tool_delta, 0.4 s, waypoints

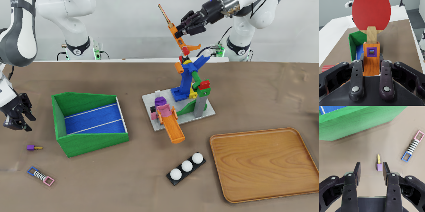R -441 770 461, 20 98 -8, 0 -8 -100, 42. L 76 570 724, -85 43 -29, -20 25 95, 31. Camera 896, 2 82 58, 100 -2 0

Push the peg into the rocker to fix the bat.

R446530558511487494499 L500500500500500500469
